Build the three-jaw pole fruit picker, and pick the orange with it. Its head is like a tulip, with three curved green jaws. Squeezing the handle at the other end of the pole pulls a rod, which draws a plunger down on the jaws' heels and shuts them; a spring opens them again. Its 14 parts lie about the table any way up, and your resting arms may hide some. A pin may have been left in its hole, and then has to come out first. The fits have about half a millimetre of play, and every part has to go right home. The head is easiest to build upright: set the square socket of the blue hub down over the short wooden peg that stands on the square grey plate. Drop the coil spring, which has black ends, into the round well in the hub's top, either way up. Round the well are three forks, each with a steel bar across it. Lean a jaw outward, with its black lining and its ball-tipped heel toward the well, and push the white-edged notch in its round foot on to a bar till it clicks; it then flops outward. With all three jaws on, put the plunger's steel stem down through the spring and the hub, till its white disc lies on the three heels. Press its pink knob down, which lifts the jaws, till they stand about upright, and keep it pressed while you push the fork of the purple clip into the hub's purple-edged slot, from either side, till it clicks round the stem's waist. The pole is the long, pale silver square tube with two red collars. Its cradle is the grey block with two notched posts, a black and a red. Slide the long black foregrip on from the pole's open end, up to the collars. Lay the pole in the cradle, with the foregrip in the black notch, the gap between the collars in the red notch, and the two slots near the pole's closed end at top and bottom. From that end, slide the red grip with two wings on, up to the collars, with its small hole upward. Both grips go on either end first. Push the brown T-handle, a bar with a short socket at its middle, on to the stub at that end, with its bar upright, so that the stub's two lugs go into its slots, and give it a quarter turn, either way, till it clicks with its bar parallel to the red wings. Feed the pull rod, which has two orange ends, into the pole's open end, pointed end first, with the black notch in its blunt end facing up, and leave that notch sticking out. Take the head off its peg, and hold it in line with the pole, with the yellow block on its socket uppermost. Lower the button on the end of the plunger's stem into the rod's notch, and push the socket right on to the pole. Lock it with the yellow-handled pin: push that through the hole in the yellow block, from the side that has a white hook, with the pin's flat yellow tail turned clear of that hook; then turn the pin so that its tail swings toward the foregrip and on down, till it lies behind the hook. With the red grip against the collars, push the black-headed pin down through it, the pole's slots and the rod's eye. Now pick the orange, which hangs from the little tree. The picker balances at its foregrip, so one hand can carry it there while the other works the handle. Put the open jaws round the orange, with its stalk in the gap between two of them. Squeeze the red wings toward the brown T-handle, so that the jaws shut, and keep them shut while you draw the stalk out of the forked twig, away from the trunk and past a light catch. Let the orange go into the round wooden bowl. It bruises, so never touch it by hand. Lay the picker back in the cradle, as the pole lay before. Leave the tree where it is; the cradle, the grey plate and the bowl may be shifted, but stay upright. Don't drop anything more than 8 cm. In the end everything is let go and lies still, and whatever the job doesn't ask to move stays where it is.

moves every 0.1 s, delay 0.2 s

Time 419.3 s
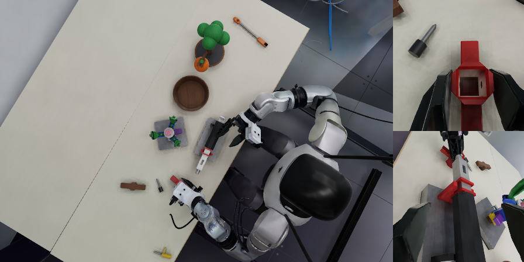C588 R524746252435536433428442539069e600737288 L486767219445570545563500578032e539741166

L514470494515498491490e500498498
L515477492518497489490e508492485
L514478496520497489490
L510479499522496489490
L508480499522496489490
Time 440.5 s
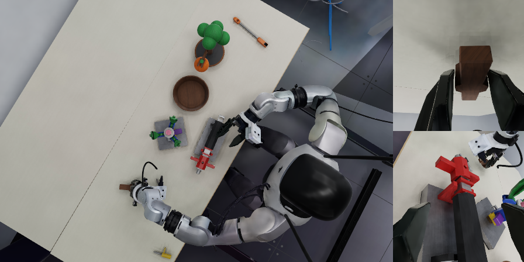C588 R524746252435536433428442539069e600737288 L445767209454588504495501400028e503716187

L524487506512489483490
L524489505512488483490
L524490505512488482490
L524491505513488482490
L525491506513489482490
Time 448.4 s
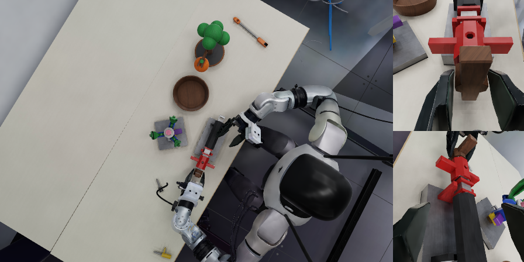C588 R524746252435536433428442539069e600737288 L507756227533548581593498463029e522719160

L497500499
L498500499
L498500499
hold
L499500499500500500483
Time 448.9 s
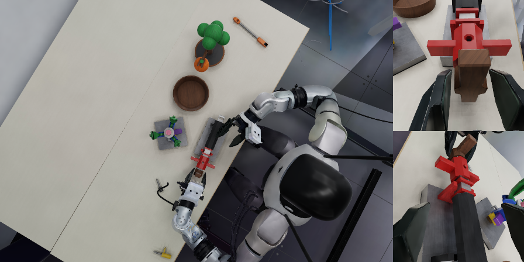C588 R524746252435536433428442539069e600737288 L507755227533547582593499463033e522719159

L500500500500500500483
L500500500500500500489
L500500500500500500489
L500500500500500500489
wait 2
L500500500503500507490
L500500501507500515490
L500500501509501521490
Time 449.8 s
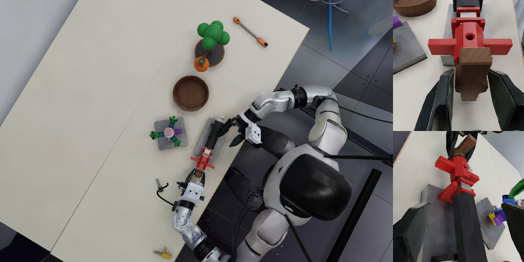C588 R524746252435536433428442539069e600737288 L507755227532547582593499464028e522719159

L500499502509501522490
L500498502509501522490
L500499502510501522490
L500499502510501523490
L501499501510501523490
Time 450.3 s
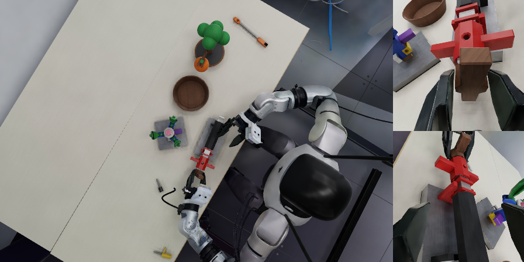C588 R524746252435536433428442539069e600737288 L506757227519544588590529466028e527720157

L501500501509501522490
L501500501509501522490
L501500500508501522490
L502501500508501522490
L502501500508501521490
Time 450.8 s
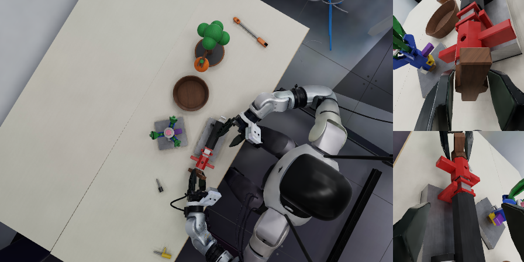C588 R524746252435536433428442539069e600737288 L505757228505535594574561473028e532725156

L502501500509501521490
L502501500509501521490
L503501500509501521490
L502501500508501522490
L502501500508501522490
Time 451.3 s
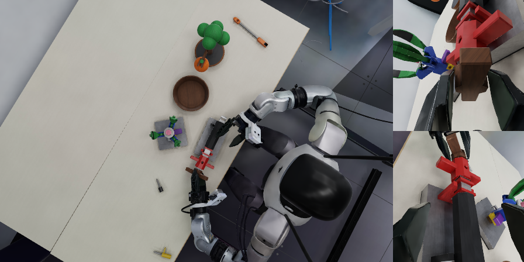C588 R524746252435536433428442539069e600737288 L505758228496521598550585484028e537732158

L502501500508501521490
L502501500508500521490
L503502501508500521490
L502502501508501521490
L503501501505501514490
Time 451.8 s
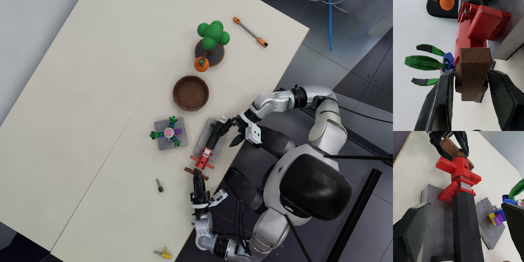C588 R524746252435536433428442539069e600737288 L504758228491505599520598497028e541740163

L503501501502502507490
L504501502
L504501502
L504501502
L504501502
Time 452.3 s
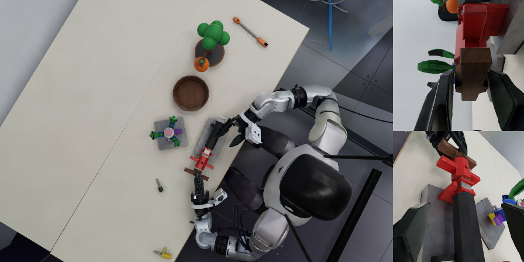C588 R524746252435536433428442539069e600737288 L503759228491498600504600502028e542742166

L504501502
L503501502
L502501502
hold
hold
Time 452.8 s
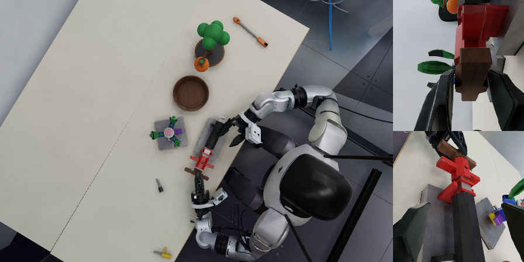C588 R524746252435536433428442539069e600737288 L503759229491498600504600503028e542742166

hold
R505502511498507496460 L501500500
R510504523496513492460 L502500499
R513504530494518490470 L502500499500500499514
R512502532494519490489 L501500499500500499507
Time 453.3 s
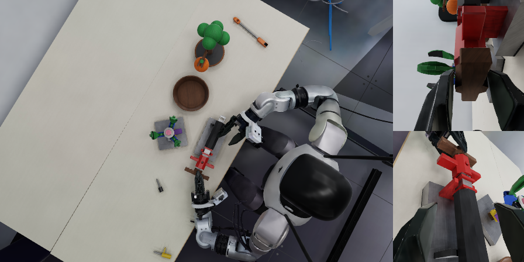C588 R526748254433538436428445542046e602736288 L503759229492498600504600503028e542742166

R512502532494519490500
R512502533495519490500 L499499499
R512502533495519490500 L500499490
R512503533495519490500 L501499481
R513504534495520490500 L501501475
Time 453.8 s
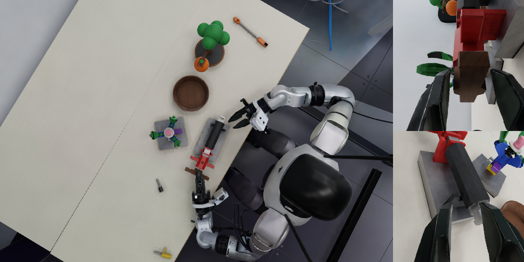C588 R532750267425546453435462566026e613731287 L504759228492498600505600503035e542741165

R513504534495520490500 L500501474
R514504534495520489500 L499501483
R514505534495519489500 L498501491
R515506535495520489500 L498500497
R515506535495520489500 L498501497
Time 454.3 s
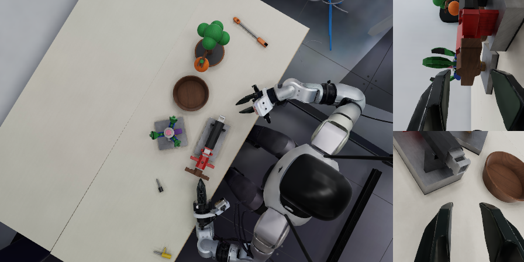C588 R538752281422555471453477585026e619727285 L505759220492497600506600503035e543738161

R516507535495520488500 L498501498
R517507535495520488500 L498501498
R518508537494521488500 L498501498
R518507537494521488500 L499500498e497496497
R517507537495521488500
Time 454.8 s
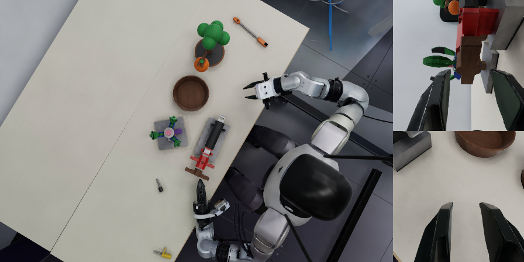C588 R544755295426566488476491597026e620725286 L505759220492497600505600503035e543738161

R518508537495521487500
R519508536495521487500
R520508536494521487500
R520508536494521487500
R521508536494521487500
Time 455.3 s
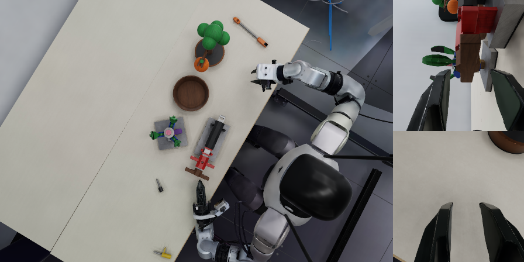C588 R550757309437577502504501600026e616724289 L505759220492498600505600502035e542737160

R521509535494521487500
R522510534494521487500
R522510534494521487500
R523510534494521486500
R519508524496515490500e491486509
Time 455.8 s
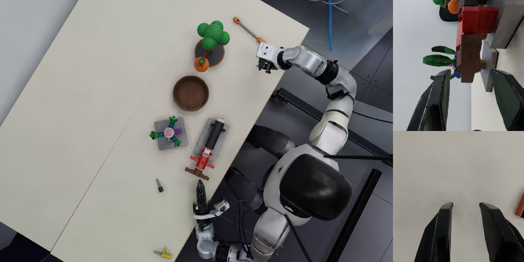C588 R556760323452587511533506594026e610722295 L505759220492498600505600503035e542737160

R519507522497513490500e492485508
R515506519497512492500
R513505521497513493500
R513504515498510494500
R514504514499508493500
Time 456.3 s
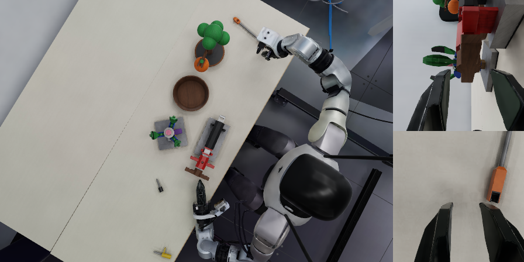C588 R560762333466593513552507585026e604717299 L505759220492498600505600503035e542737160

R511502514499507494500
R511501514499508495500
R512501513500507495500
R511501512500507495500e495490503
R510500512500506496500e493489504
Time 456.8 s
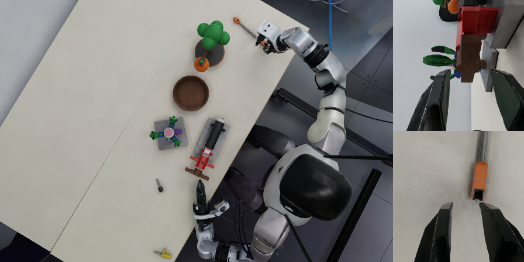C588 R563764337474596513561506579026e599715301 L505759220492498600505600503035e542737160

R510500512499507496500
R508502508499505497500
R507500506500503498500
R506500504
R505499504
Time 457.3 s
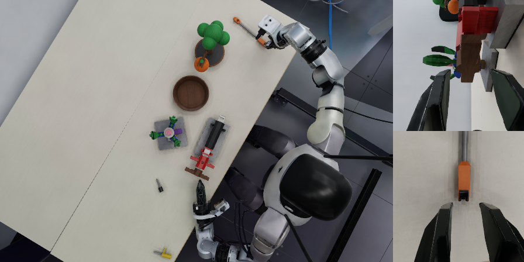C588 R565764341479597513566505575026e596713302 L505759220492498600505600503035e542737160

R506499504
R504498504
R504498504
R503498503
R501499502
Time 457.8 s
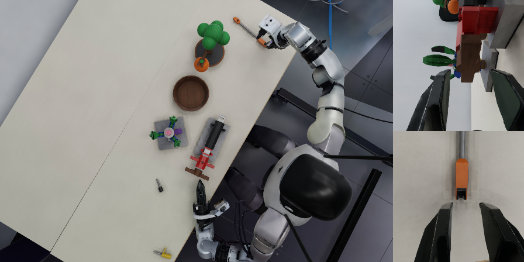C588 R566764341479597513567504574026e596713302 L505759220492498600505600503035e542737160

hold
hold
hold
hold
R497502499
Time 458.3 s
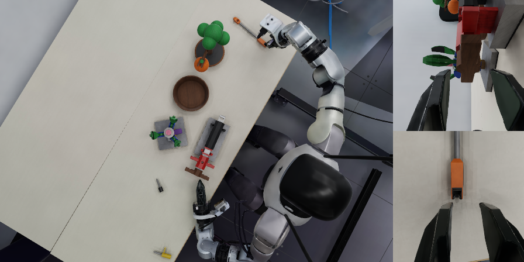C588 R566764342480597514567504574026e596713302 L505759220492498600505600503035e542737160

R494504497500498499500
R493510499
R495514500
R496515502
R498509501
R498508501
R498509500
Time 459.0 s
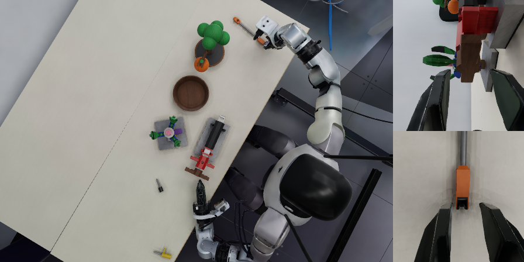C588 R564768342480597514566503575026e593714302 L505759220492498600505600503035e542737160

R498510500
R497509501
R497509501
R498508500
R499505499
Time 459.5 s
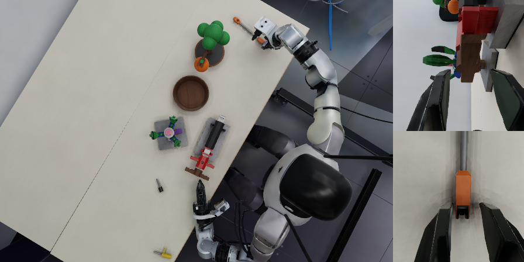C588 R563771343480597514566503575026e591715302 L505759220492498600505600503035e542737160

R499503499
R499502498499500500479
R499502498499500500479
R499502498499500500490
R499502498499500500493
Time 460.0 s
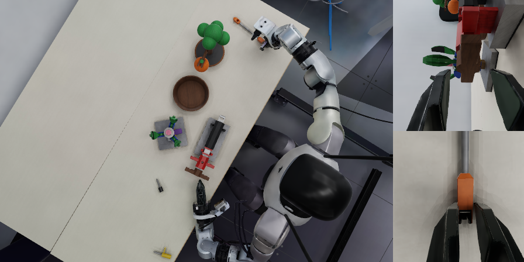C588 R563772343480597514567503575014e590716302 L505759220492498600505600503035e542737160

R500502498499500500493
R500502498500499500493
R500502498
R500502498
R500502498
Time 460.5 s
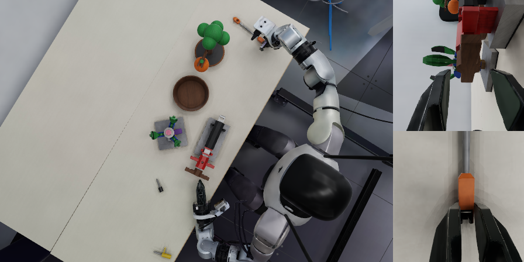C588 R563772343480597514566503575013e590716302 L505759220492498600505600503035e542737160

R500502498
R500502498
R500501498
R500502498
R500502498
R500488497 L495486498497503500535
R501474495499498500490 L491471495494506500535
R501469491499491501490 L489459497492509500522
R500471488500486502490 L491456502491510500500
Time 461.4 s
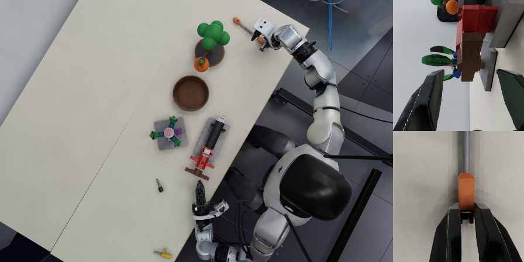C588 R563771342481597514566502575013e592715302 L504757219494501600506600499056e541734159

R498480486500485502490 L493461504492509500500e473459488
R496481485500482502490 L494464509490510499500e469450493
R494480484500479503490 L495468515487512498500
R495480484501477503490 L497470523487513498500
R494482482501476503490 L498477526486512497500
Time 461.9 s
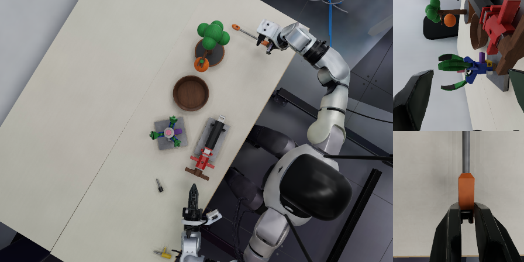C588 R564761337478597509549504587013e599709302 L500741219511521597502598479069e529718155

R491482483501476503490 L503490531484512496500
R490483483501476503490 L506499534482512495500
R492486486501478502490 L510511534483510494500
R494488489501480502490 L511517533484509495500
R494489492501483502490 L509517531486507497500
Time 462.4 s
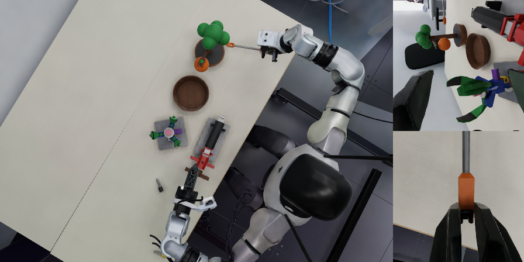C588 R562754329474596500516505599013e604702300 L501732233532542585493590458069e514705165

R494489492502482502490 L509516532489507499500
R493489491502480502490 L509517532491506500500
R494491494502485501490 L505512522494503501500
R493492494502485501490 L499504511497500502500
R492491493502482502490 L496499503
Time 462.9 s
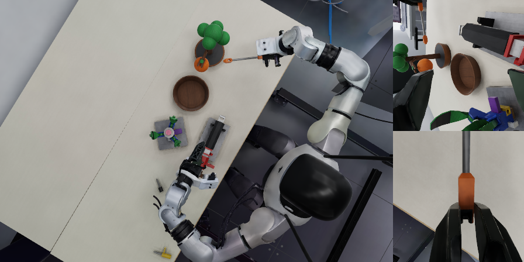C588 R560751324473596492488505599013e606699300 L507740246544555571491581443069e506710176

R490492490502478502490 L498495504
R488492490502476502490 L498494504
R487493491502476503490 L498494504
R487495491502476502490 L498494504
R487496493502477502490 L498495503
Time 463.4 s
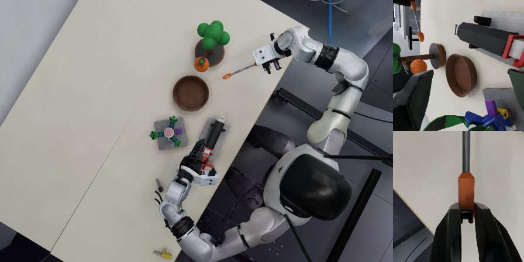C588 R556749319475596484459505591013e604700300 L507742247543557570491580440069e505710178

R486497493502477502490 L498497502
R487499494502478502490 L498498501
R486500495502478502490 L498499500
R485502496502478502490
R485504497502480502490
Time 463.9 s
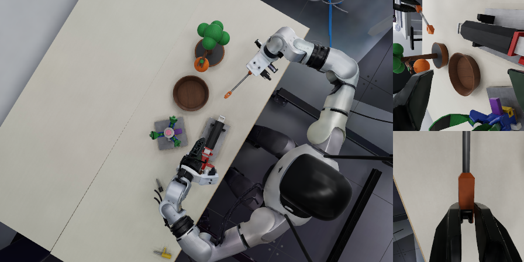C588 R549749313481595475426503568013e599704302 L506741248542557570490580441069e505710178

R489503500502486502490
R492503500502491501490e492497501
R493502499501495501490e494494501
R493502497500497502490
R495504496499498502490
